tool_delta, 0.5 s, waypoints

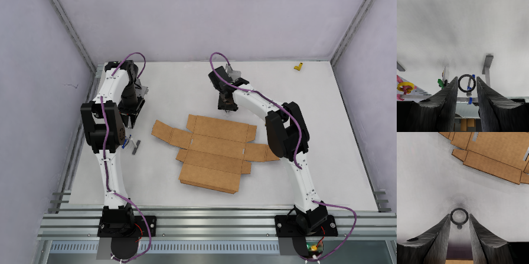R 90 909 641, 11 84 54, 98 0 -19, 23. L -306 879 549, -8 99 -13, 97 4 -26, 23. Camera 946, -3 87 50, 100 4 0

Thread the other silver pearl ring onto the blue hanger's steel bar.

R510504501498505502477 L502505518496499502477
